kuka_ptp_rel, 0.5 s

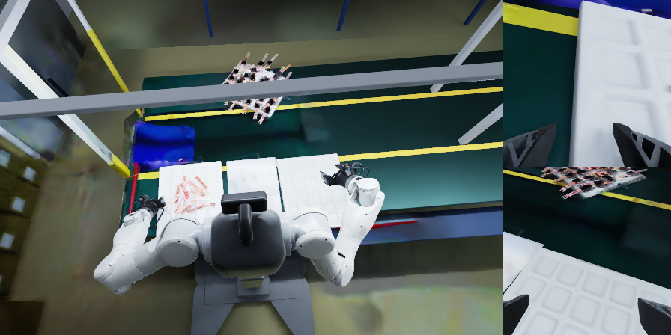R joints -109 -69 137 -114 -6 37 73, 352 -394 229, 74 33 -59, 41 -91 0, 80. L joints 122 -30 -86 -79 -70 2 -12, 343 478 22, 75 -10 -66, 6 -98 21, 43. Camera -184 -21 1330, 46 -1 -89, -5 -100 -2

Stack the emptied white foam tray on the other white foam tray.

L: PTP_REL {A1 -1.58, A2 -0.68, A3 1.23, A4 1.00, A5 0.78, A6 0.17, A7 0.22}
L: GRIP(42.4)
